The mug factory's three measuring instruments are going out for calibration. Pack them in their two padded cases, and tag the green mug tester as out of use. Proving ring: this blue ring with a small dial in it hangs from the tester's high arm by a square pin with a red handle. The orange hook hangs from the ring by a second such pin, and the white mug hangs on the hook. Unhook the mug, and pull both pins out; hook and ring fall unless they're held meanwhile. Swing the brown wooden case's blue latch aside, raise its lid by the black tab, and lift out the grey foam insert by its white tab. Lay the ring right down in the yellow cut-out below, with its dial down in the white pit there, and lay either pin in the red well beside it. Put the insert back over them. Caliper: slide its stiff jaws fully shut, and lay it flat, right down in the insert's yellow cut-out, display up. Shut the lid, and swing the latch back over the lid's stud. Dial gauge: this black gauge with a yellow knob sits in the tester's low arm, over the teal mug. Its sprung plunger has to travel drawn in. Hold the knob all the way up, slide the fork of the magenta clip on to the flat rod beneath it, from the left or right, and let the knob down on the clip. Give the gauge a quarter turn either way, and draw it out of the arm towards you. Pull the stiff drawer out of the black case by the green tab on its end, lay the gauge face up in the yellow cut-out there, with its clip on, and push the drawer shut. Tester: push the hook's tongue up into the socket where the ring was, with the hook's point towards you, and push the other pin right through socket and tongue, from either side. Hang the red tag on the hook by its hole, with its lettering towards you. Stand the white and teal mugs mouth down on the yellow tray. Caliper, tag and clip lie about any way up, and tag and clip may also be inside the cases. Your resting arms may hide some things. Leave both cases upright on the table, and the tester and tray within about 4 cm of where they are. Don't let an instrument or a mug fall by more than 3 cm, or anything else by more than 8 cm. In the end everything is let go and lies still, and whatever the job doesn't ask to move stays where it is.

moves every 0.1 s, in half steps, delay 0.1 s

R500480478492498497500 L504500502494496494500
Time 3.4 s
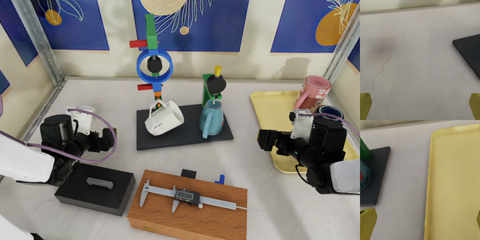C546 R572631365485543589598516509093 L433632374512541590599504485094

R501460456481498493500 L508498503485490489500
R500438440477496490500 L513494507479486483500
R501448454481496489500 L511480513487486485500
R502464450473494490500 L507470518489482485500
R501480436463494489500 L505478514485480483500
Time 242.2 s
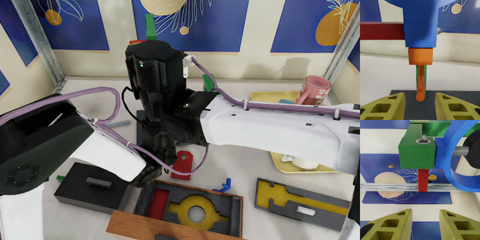C546 R474564368467502594502600499023 L483612377486505599599500514027

R498494504502502506500
R500492502
R502492502
hold
hold
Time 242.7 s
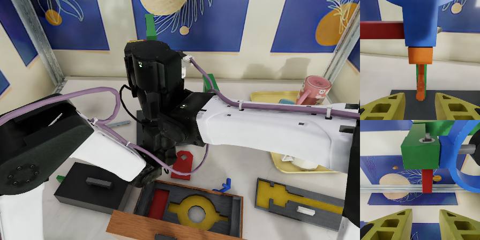C546 R474563369467499595498600501023 L483612377486505599599500514027

R500506500
R500506500
R500506500
R500506500
R500506500
R500506500
R500506500
R500506500
R500504500
R500504500
R500504500
R500504500
R500504500
R500504500
R500504500
R500504500
R500504500
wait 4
R496502506 L499500510
R493502517 L499498518502502500500
R490502523 L500498526
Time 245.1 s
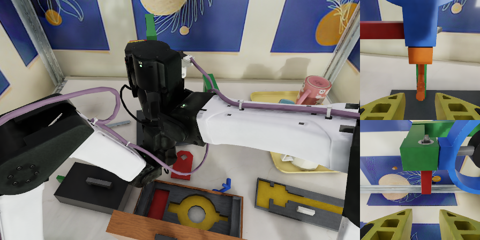C546 R474564370468499595499600500023 L483612377486505599599500514027

R488496527 L498496532
R488488525 L499496538
R488484523504498504500 L497500542502502500500
R485484521 L497506540
R483488519 L499514538500502504500
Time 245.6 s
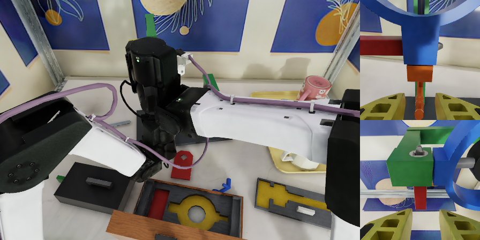C546 R474565375470500596500600500023 L483609380487503599599498513027

R483488515 L500520534
R485486515 L500522534
R487484515 L498520534
R485486517 L496518534500500502500
R487488511 L496520530
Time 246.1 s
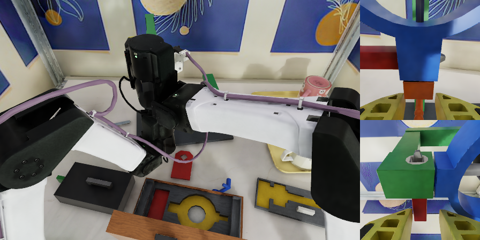C546 R472565379471499596499600500023 L483608383487502599599498513027

R488490505 L498524524
R490494501 L499522520
R492494501 L499520518
R492494503 L499518518
R492494503 L499520518
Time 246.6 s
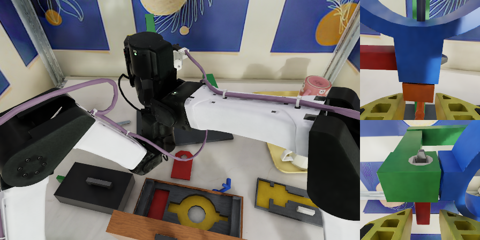C546 R472564380470499595499600501023 L482609385487503599599499513027

R492494501 L499516514
R496496500 L499506508
R498496500 L502494504
L502492502
L500494502
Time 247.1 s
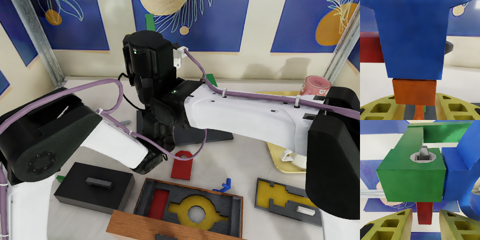C546 R471564380469499595499600501023 L482611387487503599599500513027

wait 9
L498504498
L496506498
L496506498
L496508498
R500500500500502500482 L498508498500500502474
R500500498500502500482 L498508498500500502474
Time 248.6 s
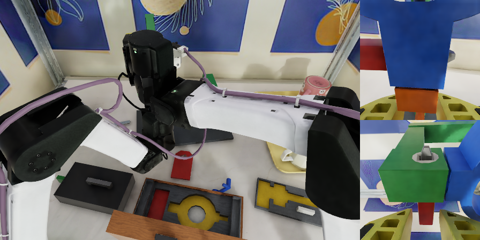C546 R471564380469499595499600501019 L482611387487502599599499513019

R500500498500502500492 L498506496500500502491
R500498498500502500494 L498506496498500502494
R500500498500502500494 L498506496498500500494
R500500498500502500494 L498506496498500500494
L498506496
L498506496
L498506496
L498506496
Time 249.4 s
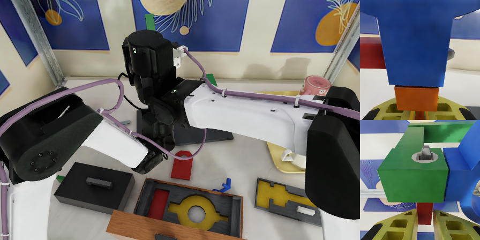C546 R471564380469499595499600501012 L482611387487502599599499513008

L498506498
L500506498
L500506498
L500506498
L500506498
L500506498
L500506498
L500506498
L500506498
L500506498
L500506500
L500504500
L500504500
L500504500
hold
L500498500
L500492500
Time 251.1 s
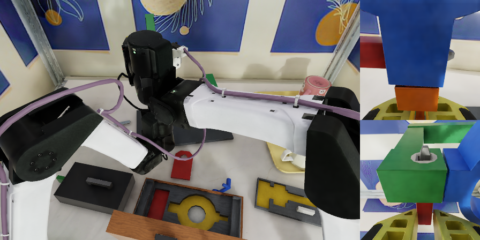C546 R471564380469499595499600501012 L482611387487502599599499513008

L500494500
L500494500
L500494500
L500494500
R477502484500488500490 L500494500
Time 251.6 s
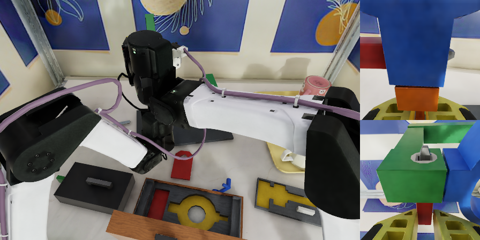C546 R471564380469499595499600501012 L482611387487503599599500513008

R458506469500480500490 L500494500
R445510460500474500490 L500496500
R445510460500474500490 L500496500
R447510462500476500490 L500496500
R451510465500478500490 L500496500
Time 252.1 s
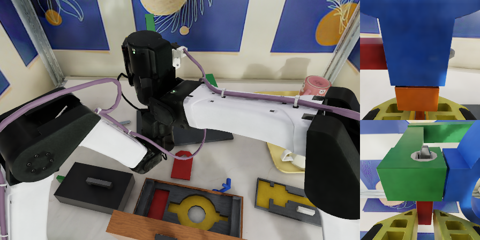C546 R471564380469499595499600501012 L482611387487503599599500513008

R447510464500478498490 L500496500
R441512464500478498490 L500496502
R435512463500478498490 L500496500
R429510461500478498490 L502496500
R425510459500476498490 L502496500
R419510458500474498490 L500496502
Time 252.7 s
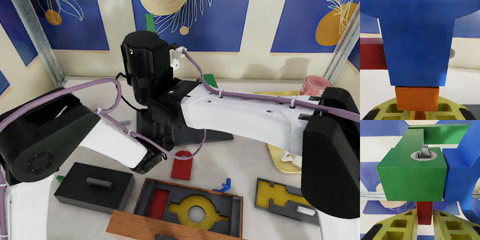C546 R471564381472499596499600501012 L482611387487503599599500513008

R423510461498476498490 L500496502
R427508467498478498490 L500496502
R430508471500480498490 L502496500
R428504475500480498490 L502496500
R426500479502480500490
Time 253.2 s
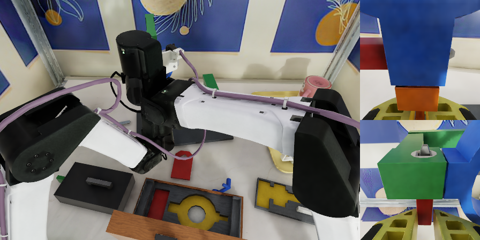C546 R471564381479499598499600500012 L482611387487503599599500513008

R426498481502478500490
R426498479504472500490
R426498479504466500490
R426498477504462500490
R424498477504462500490
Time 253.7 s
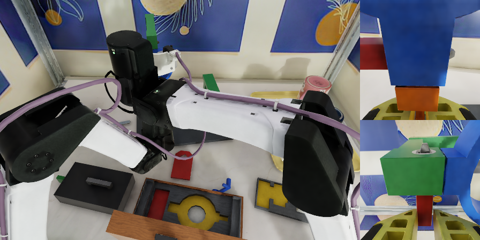C546 R471564381486500599499600500012 L482611387487503599599500513008

R424498479504462500490
R426498479504462500490
R426498479504462500490
R424498477504462500490
R424498477504462500490
R424498479504462500490
R426498479504462500490
R426498479504462500490
R424498477504462500490
R424498479504462500490
R424498479504462500490
R433502461504448500490
R442508442504432500490
R442510442504434498490
R440514448500444496490
R439514454498458494490
R435516455496460494490
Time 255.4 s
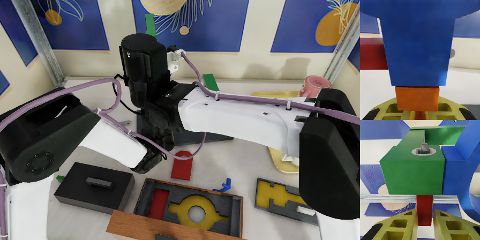C546 R471564380475497597498600502012 L482611387487503599599500513008

R433516455496462494490
R428516453496462494490
R424516453496460494490
R422516453496462494490
R418516452496462494490
R414516452496462494490
R412514452498462494490
R408514451498460496490
R415514458498466496490
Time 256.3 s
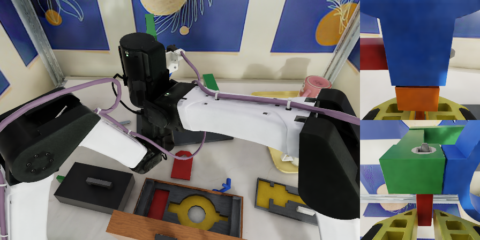C546 R470564380475498597498600502012 L482611387487503599599500513008

R423512463498472496490
R429510467498474496490
R442510474498480496490
R450508480498484496490
R457506483498486496490
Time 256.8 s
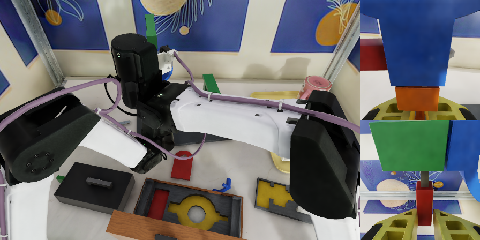C546 R465564378473498596498600502012 L482611387487504599599501513008

R465506490498490496490 L500492502
R472504496500494496490 L500488502506500496494
R474506496500492496490 L500488502506500496494
R475506492500490496490 L500488500506500496494
R475508490500488496490 L502488500506500496494
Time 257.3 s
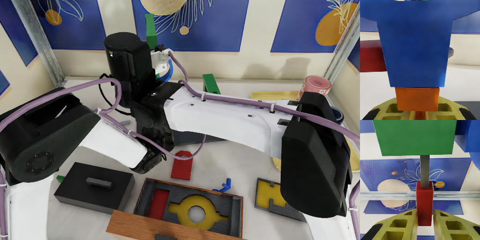C546 R464563379474497597497600502012 L482612387487505599599502513008

R475508490500488496490 L502488500506500496494
R475506490500488496490 L500492502
R475506490500488496490 L500494502
R475506490500488496490
R477506492498490496490
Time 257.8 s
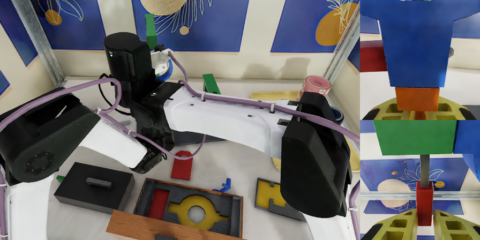C546 R464563379474497597497600502012 L482610387487503599599500513008

R481508493498492496490
R488508497498494496490
R494508498
R498508500
R500506500
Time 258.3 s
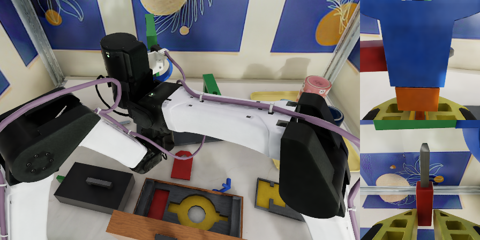C546 R461563378470498595499600501012 L482610387487503599599500513008

hold
hold
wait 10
L500512500
L500524500502500498494
L500536500
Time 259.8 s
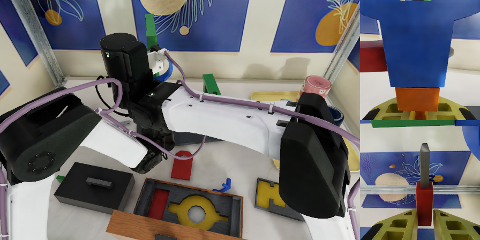C546 R461563378470499595499600501012 L482611387487502599599499513008

L498540498
L498540498
L496536496502500500494
L496526494
L496516494500500500494
